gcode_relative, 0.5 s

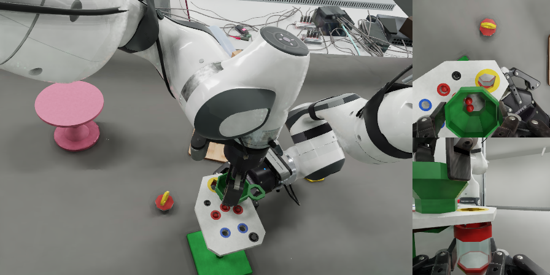R 264 40 113, -36 93 3, 93 36 0, 40. L 235 14 204, -1 0 -100, 94 -33 -1, 68. Camera -116 197 787, 63 -19 -75, -13 -98 14

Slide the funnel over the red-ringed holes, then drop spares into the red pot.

T1 G91 G1 X0.0 Y0.0 Z0.0 A0.0 B0.0 C0.0 S0.6
T2 G91 G1 X3.0 Y2.2 Z0.0 A0.0 B0.0 C0.0 S28.1
